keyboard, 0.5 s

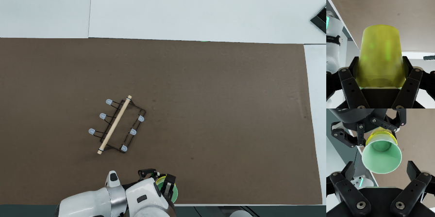R 20 571 -192, 14 99 -4, 32 0 95, 88. L 21 684 -190, 81 58 6, -8 1 100, 71. Camera 865, 2 99 14, 100 -2 0

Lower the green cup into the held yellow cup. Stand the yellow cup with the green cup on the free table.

R> d21 r39 s15 L> f2 x40
